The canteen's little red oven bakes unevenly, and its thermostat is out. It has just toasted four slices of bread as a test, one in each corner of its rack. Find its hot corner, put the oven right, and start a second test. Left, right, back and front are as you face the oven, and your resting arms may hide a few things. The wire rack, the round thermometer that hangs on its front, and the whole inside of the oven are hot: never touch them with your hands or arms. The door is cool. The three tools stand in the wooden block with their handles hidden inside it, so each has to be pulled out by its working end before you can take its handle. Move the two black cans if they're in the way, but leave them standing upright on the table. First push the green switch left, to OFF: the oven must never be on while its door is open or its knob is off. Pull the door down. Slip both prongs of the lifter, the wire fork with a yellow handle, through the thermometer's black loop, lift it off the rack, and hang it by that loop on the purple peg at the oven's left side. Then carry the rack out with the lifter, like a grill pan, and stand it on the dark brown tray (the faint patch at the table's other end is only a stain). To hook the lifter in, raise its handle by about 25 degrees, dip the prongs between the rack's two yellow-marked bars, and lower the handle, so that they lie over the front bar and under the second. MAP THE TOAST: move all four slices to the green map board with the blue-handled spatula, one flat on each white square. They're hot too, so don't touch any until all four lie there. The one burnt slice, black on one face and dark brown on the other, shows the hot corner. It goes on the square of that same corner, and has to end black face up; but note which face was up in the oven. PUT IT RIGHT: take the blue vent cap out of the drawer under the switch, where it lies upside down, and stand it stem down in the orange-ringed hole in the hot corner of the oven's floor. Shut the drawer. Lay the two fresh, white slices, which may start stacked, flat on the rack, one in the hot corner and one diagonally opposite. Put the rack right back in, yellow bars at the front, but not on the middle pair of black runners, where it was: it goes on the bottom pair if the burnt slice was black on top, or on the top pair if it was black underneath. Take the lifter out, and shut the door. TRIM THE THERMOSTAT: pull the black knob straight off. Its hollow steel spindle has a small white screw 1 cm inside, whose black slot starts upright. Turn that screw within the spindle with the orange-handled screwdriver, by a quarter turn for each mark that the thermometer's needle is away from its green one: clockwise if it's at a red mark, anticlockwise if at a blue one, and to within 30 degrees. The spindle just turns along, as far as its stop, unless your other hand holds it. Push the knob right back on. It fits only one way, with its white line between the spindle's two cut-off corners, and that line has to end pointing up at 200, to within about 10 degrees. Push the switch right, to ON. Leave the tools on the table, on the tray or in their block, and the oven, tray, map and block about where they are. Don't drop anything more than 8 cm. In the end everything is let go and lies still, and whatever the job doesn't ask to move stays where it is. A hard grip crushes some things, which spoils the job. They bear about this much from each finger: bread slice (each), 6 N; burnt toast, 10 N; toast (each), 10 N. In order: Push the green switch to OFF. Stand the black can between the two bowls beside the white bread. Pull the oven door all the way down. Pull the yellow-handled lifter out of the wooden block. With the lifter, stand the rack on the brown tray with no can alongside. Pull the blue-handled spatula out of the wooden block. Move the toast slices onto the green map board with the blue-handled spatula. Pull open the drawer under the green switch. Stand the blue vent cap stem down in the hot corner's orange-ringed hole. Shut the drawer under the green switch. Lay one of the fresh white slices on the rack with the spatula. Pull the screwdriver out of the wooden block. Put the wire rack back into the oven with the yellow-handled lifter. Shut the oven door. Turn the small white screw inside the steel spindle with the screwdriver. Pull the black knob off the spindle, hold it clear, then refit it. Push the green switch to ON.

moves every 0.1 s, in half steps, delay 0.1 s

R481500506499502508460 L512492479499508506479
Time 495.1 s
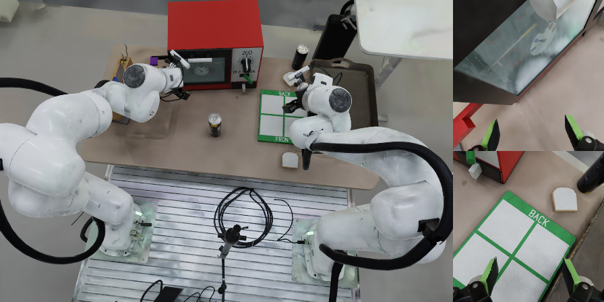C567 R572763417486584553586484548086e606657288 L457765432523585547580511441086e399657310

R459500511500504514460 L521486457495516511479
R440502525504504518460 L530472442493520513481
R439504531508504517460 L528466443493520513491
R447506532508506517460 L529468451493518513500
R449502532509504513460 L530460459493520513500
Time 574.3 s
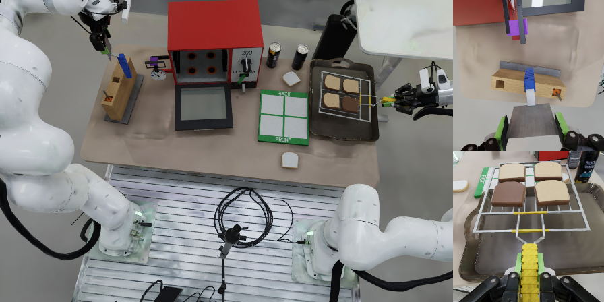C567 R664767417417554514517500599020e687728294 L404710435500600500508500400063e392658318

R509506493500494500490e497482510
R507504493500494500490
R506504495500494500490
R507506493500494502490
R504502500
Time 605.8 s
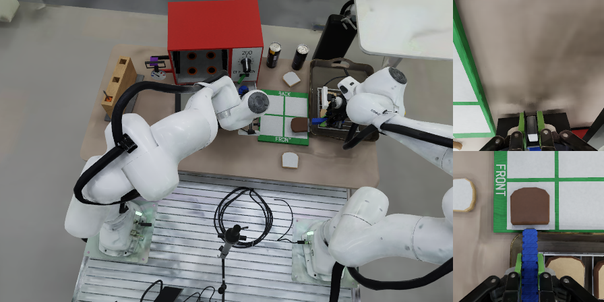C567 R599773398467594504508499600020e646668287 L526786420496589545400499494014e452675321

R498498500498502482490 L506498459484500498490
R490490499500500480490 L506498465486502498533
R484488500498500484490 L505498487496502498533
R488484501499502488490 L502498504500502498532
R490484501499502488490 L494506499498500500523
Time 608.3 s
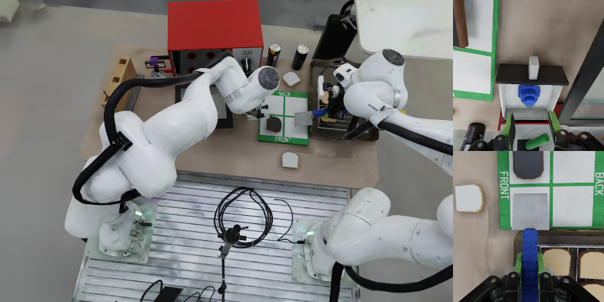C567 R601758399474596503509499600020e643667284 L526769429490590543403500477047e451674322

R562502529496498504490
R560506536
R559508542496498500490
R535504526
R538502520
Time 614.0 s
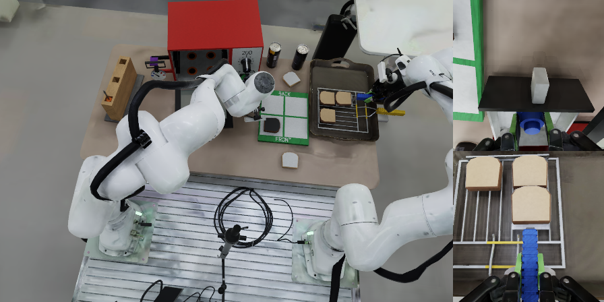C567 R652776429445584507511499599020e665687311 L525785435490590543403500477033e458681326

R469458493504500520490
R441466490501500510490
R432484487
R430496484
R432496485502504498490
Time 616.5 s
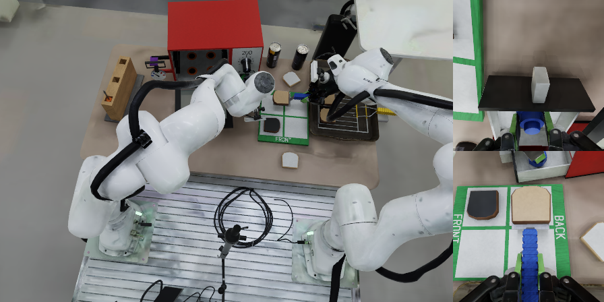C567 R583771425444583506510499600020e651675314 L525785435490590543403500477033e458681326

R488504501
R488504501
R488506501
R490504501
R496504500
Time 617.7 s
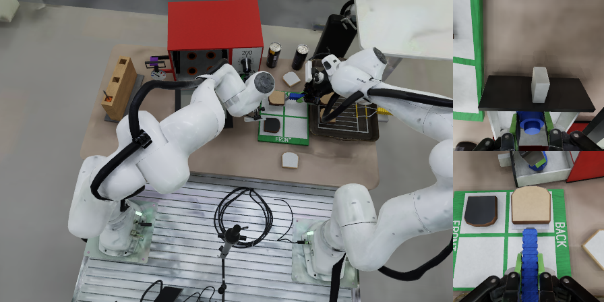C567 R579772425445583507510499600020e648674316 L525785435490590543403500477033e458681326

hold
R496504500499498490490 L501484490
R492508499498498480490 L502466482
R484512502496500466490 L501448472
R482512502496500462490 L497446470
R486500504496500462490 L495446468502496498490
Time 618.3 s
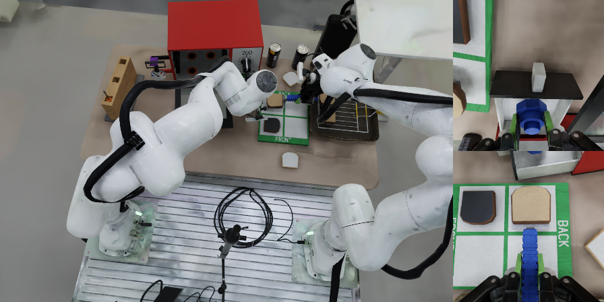C567 R576775425463593505508498600020e638669317 L526776431490590543403500477033e454677323

R490484503496500466490 L494442464506492497490
R520482502498502478490 L490438461510486495490
R546492497499502490490 L488438461511484495490
R552500494 L489454469510488495490
R551498492498498498490 L491464475508490497490e477486474
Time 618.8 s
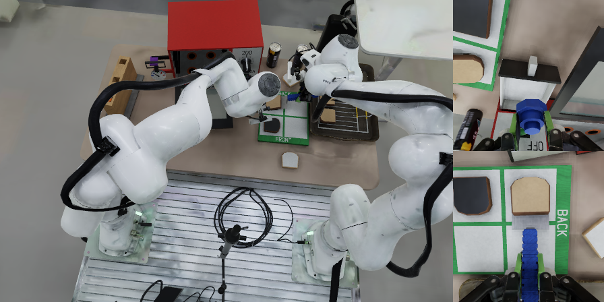C567 R583772425479598504509498600020e625664316 L524761422489586549406507467033e446670317

R549494493 L492468479508490497490e481488476
R560476495498500504490 L494478485510466481490
R560458497500500514490 L497494492510442465490
R542454495498500518490 L496506502506446467490
R550470497495500513490 L502506500507452471490
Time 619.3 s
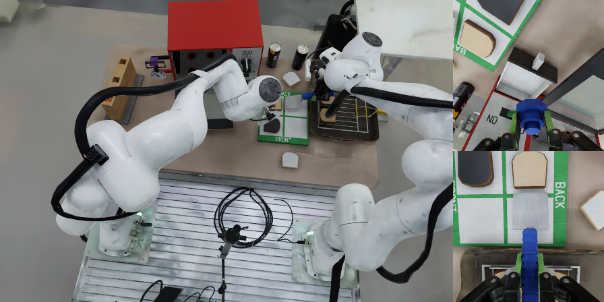C567 R596766424472596503509500600020e632665312 L523757420488585552426527438033e444669311

R558484500493500507490 L502502498507448469490
R571486504492500505490 L500500498508444465490
R543490503494500505490 L500500500504468479490
R542494499496500504490 L500502498504468479490e517514476
R552494498496500502490 L500502498505452469490e521518472
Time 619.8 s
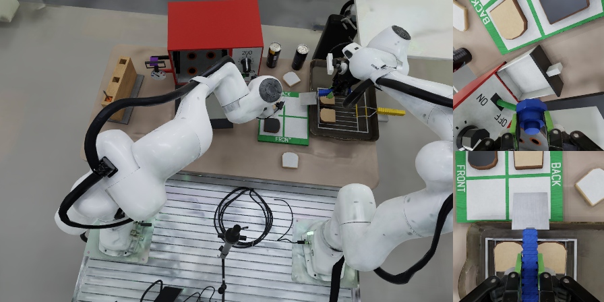C567 R608763425468595499509505599020e640668311 L523756420488585551466545418033e448672307

R578490497494500505490 L500502500508444467490
R550492497496498504490e536518498 L502504496506468481490
R544496493498498504490e531516493 L498502500504468481490
R553498490 L498502500505452469490
R579494485498502504490 L498502500508444465490
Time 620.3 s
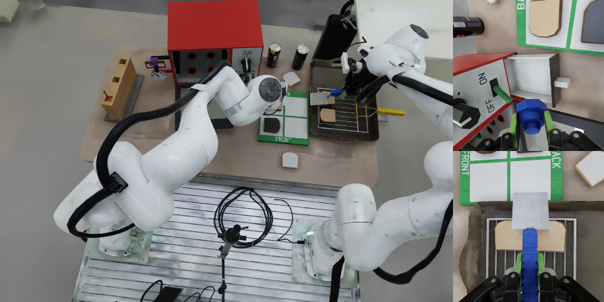C567 R623762424465594497509507599020e646670309 L523756420488585552515553416033e452676301

R549496489 L502504496506468481490
R539500486500500502490 L500504496504468481490
R550504478504498500490 L498502500505452469490
R573504470 L498500502506444465490
R548504477 L502504496504468481490
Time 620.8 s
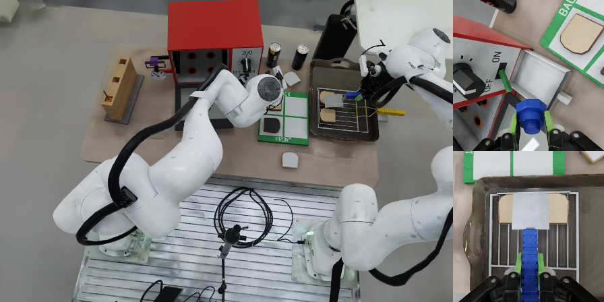C567 R639762419462593499509505599020e649671305 L524756420488585552560548436033e456680296

R532508476504500500490 L500504498504468481490
R539514468506500497490 L498502500507452469490
R563520451508502497490 L498500500508444465490
R539512470 L499504494504466481490
R520512478504500498490e515508468 L487500489508486495490
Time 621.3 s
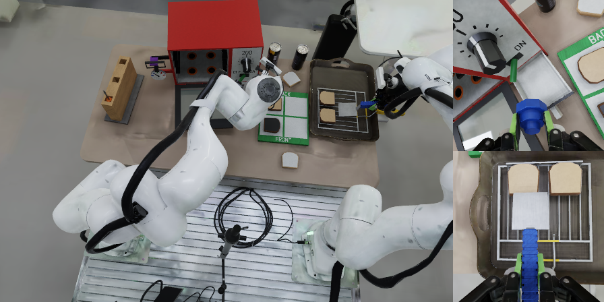C567 R650765411462593503510501600020e651672296 L524757419488584553587535465033e458686290

R521518474504500496490e513508468 L474494487512490497490
R525516473 L459490476523486493490
R513506487 L453492471529482491490
R496496504 L449494473531482489490
R496498504 L449500477529484489490
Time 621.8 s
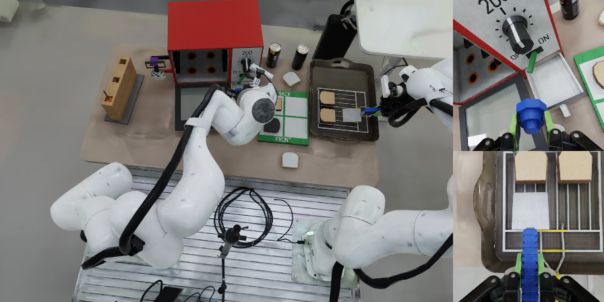C567 R652768408464593505509498600020e653673291 L515754414485573566593533485033e456693275

R506500497 L448506484531488487490
R506500495 L446514484530490483490
L440524486530492479490
L437530491528492479490
L435536497524494477490
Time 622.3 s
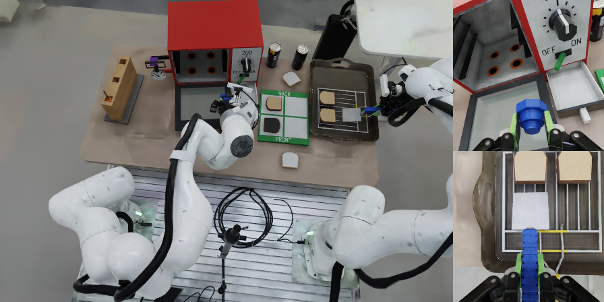C567 R652768408464593505509499600020e653672292 L501757411488555582598519501033e452707258

L437538499520496478490
L452530499514498484490
L460528500511498489490
L470528501509498489490
L468526504507498489490
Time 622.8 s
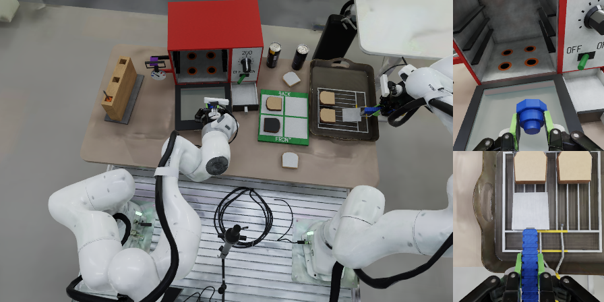C567 R653767407464593505510499600020e653672292 L490764410493546589600504506033e449714252

L478516502503500494490
L490518501
L494522501500500498490
L492524503
L494514503
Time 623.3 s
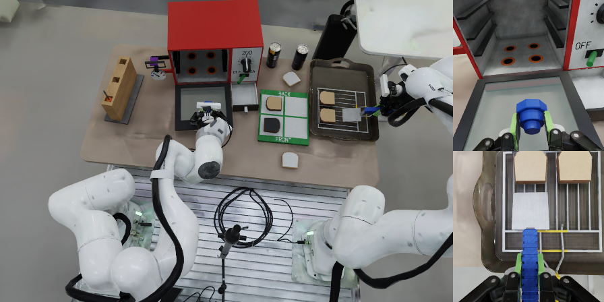C567 R653767407464593505510499600020e653672292 L487768410495544590600500506033e449715252

L496512502
L496514502
L496520502
L496518502
L498510502500500500520
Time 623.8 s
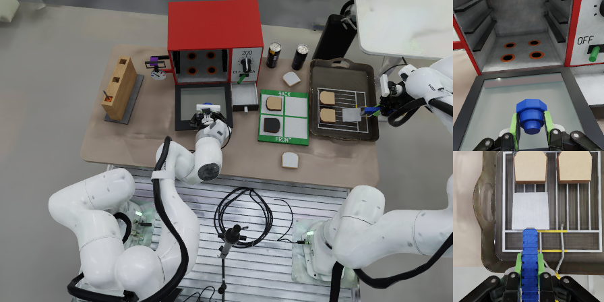C567 R653767407464593505510499600020e653672292 L487772410495544590600500506033e450716253

L498504502500500500520
L496502502500498500520
L496504502500498500512
L496504502
hold
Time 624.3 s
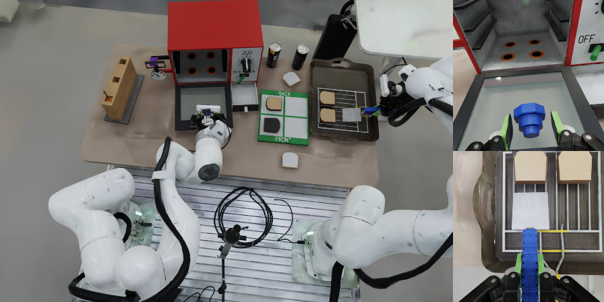C567 R653767407464593505510499600020e653672292 L487772410494544590600500506052e451717253

hold
hold
hold
hold
hold
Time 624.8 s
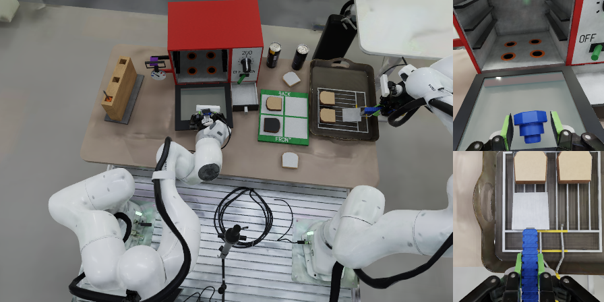C567 R653767407464593505510499600020e653672292 L487772411494544590600500507052e450716252

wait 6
R484518502 L501472488500500500512
R468536504500502498490 L502444478500502500512
R473538507 L499438474488510497510
R490524505 L494454479479520492500
R490510503500500502490 L488478501471524489500
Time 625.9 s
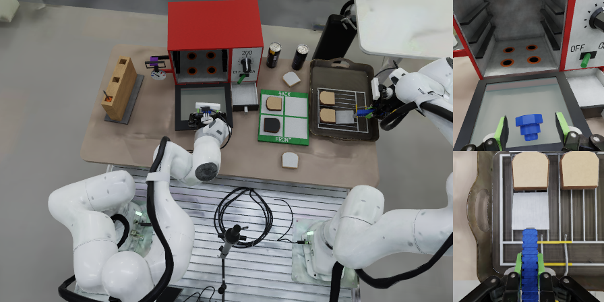C567 R648773408465594505511499599020e653673293 L487762406502550587600497500065e442705255

R470508505501498506490 L489490511470524487500
R454510507501500508490 L496500504468522487500
R456510507501502510490 L496500500468522487500
R456510507501500512490 L494502501467520490500
R451510507502500514490 L494502503467516490500
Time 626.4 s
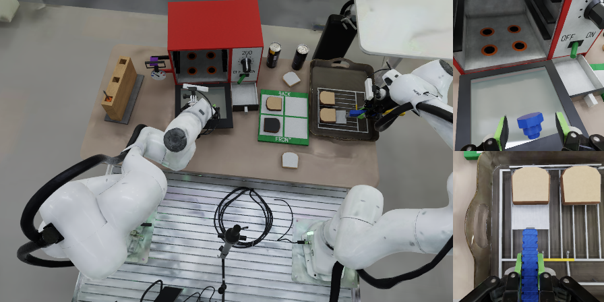C567 R638775409458591505510499599020e655674294 L485761409523570568597483484065e425669280

R463512508501500512490 L496502502463514490500
R478512504501500510490 L500500502462512488500
R496502502502500514490 L498500504461510490500
R506490503504500518490 L498500504463508492500
R502474500502500522490 L500498504461504494500
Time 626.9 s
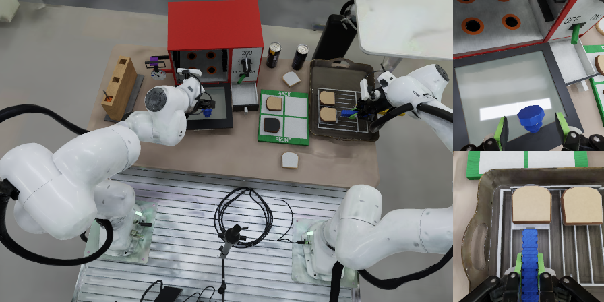C567 R633777409448585506510499599020e659678293 L484762410535585539594469484065e411659297

R489464495502500522490 L500500504459502496500
R460472484501500512490 L501500508464500504500
R441488476 L501498510467496510500
R445500478 L504498504477496509500
R452502481500502496490 L504496504486494516500
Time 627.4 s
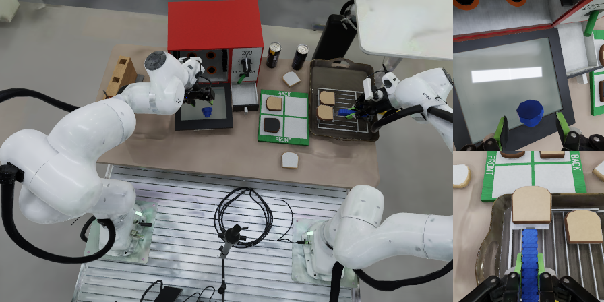C567 R623772405440580507510499599020e662680288 L484762412533594512594468495065e412658306

R449500477 L504494502488490523500
R445502476500500496490 L508492501490492523500
R452504481501500494490 L505490506496494521500
R462502488 L500496504502494520500
R462502486499500494490 L506494497504494520500
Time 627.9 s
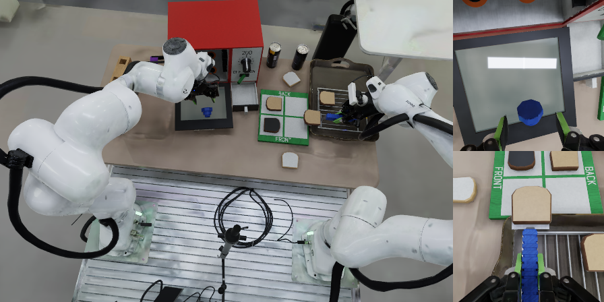C567 R611771400443582506510499600020e658677285 L485761413515598510599484502065e414658312

R471504489 L504494500502496516500
R479502492 L496498504501496512500
R485504496 L500498504501496510500
R485504496500500498490 L500498500501498510500
R485502496 L500498498501498510500
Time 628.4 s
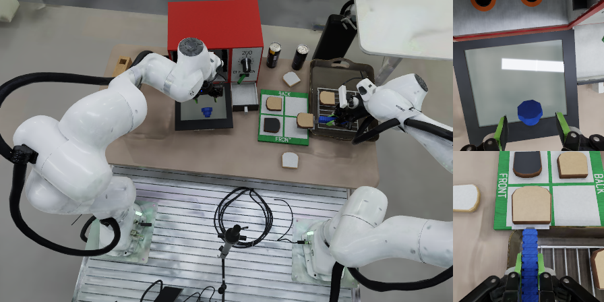C567 R605772398445583506509499600020e656675284 L486760413505599512600494505065e416658313

R485502496 L498496502503498508500
R490504497 L498498500503498508500
R488502497500500498490 L500498500503498508500
R490502499 L500498500501498506500
R496502500
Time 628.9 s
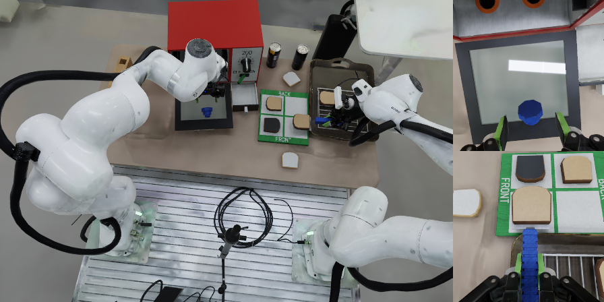C567 R602772397446584505509499600020e656675284 L487759413500599514600499506065e416658314

R502504500 L496500500
hold
hold
hold
hold
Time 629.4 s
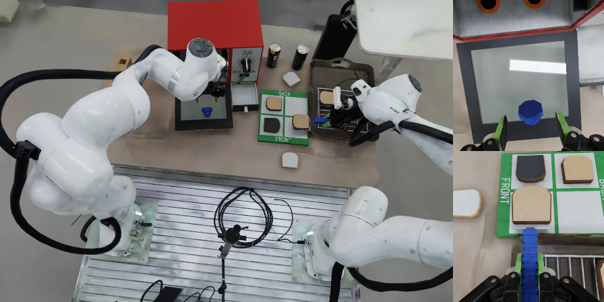C567 R602772397446584505509499600020e654674284 L487759413500599513600499506065e416658315

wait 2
R496504500499500490490 L497524492500496500500
R492508501498500480490 L496548486500492502500
R484512502496502466490 L497560490502494500500
R482514502498502462490 L500550500
R486500502498500462490 L499540506
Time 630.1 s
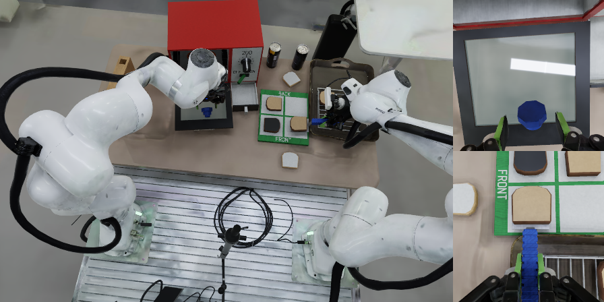C567 R599775398464593504509499600020e647669287 L486769411499599513600500510065e416658317

R490484501496500464490 L501540506
R524468497496502468490 L501524506500498500460
R554466494496502468490 L498508504500498500460
R566462493497502476490 L500496502500500500460
R551456492498500478490 L502498500500500502460
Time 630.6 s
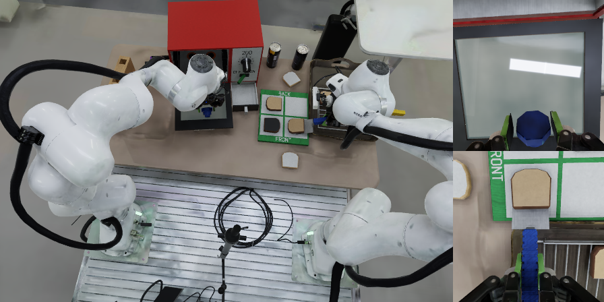C567 R606769397491600501509500600020e638664286 L486774412499599513599500511045e416659321

R538456498500500500490 L500500500500500500460
R540460502502500520490 L500500502500500500460
R551470521501498528490 L500500502500500500460
R551480539498496522490
R533488547498496514490
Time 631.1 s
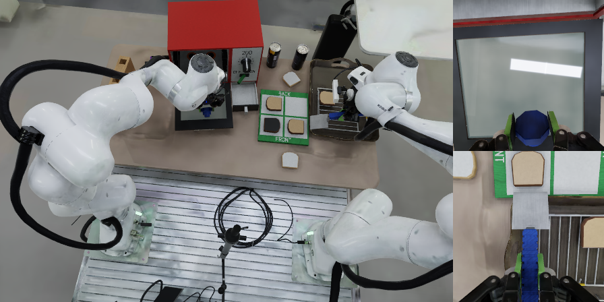C567 R617761400479598502508500600020e642666284 L486774412498599513599500511045e416659321

R538490548497498510490e483488550
R549490543499498510490e485492544
R551490545499498510490
R549494541499500508490
R555500538501502506490
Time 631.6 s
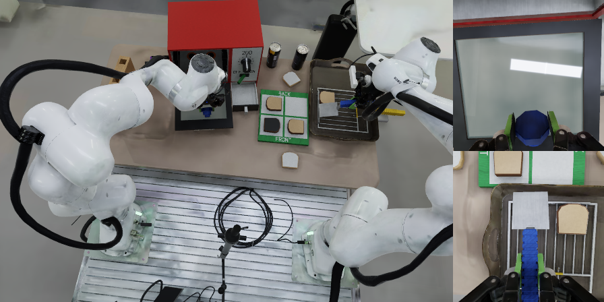C567 R628759412470596501506501600020e640665295 L486774412498599514599500511045e416659322

R558500534501502506490
R556506532
R556512534500502502490
R556514530502504502490
R549518527
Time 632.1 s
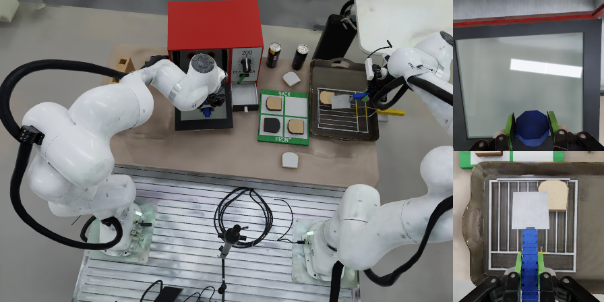C567 R643761420468595504509499600020e642667304 L486774412498599514599500511045e416659322

R543520525
R533520527498500502490
R526514519
R524510513
R517510510498502500490
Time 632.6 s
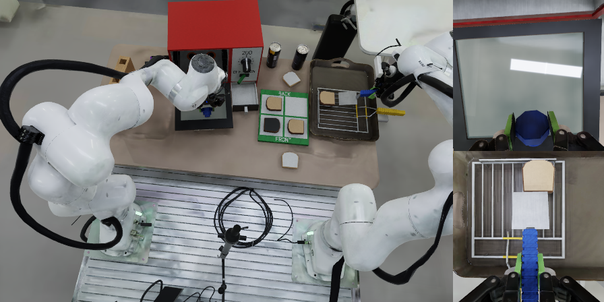C567 R651765426466594504509499600020e649672309 L486774412498599514599500511045e416659322

R511510511
R511510509
R513510507
R513508507500500502490
R511508507
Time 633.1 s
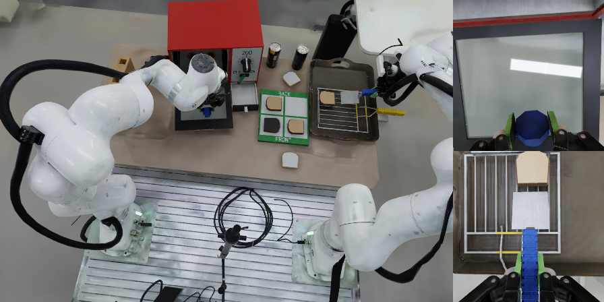C567 R654767428466594505510499599020e652675311 L486774412498599514599501511045e416659322

R509506505
R504504504
hold
hold
hold
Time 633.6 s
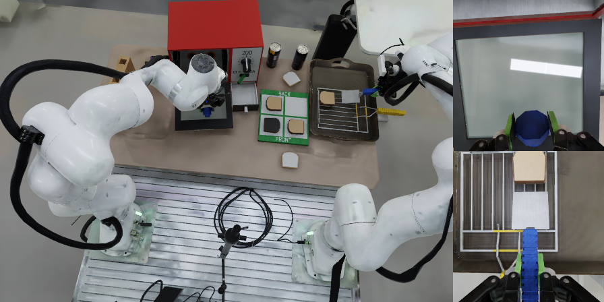C567 R655767429465594505510498600020e653676312 L486774412498599514599501511045e416659322

hold
hold
hold
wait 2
R482518500498500498490 L500474504
R464536502495500494490 L501448508502498500490
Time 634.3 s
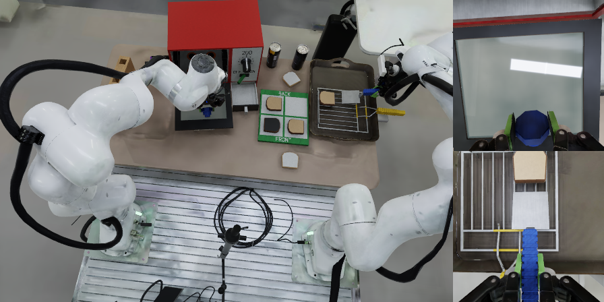C567 R654768429465594504510500600020e653676313 L486773412498599514599500511045e416659321

R468538504 L505438530513492505490
R488524503 L509452547523486510490
R508506497 L510480539517490508490
R486508500502500504490 L506484540519490508490
R464508504501500506490 L503480544525486509490
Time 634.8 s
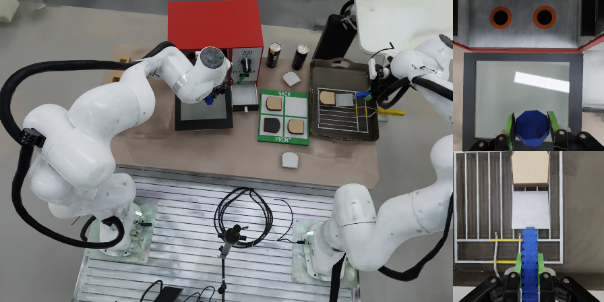C567 R650774429467594503510501599020e653677314 L487762421491596527598504520045e417659321

R454510505501500508490 L507476546534486512490
R458508505501500508490 L502484540531488511490
R454510505503502512490 L494490535532488513490
R448512504504502514490 L495492529534490512490
R462510502504500514490 L495494525534492512490
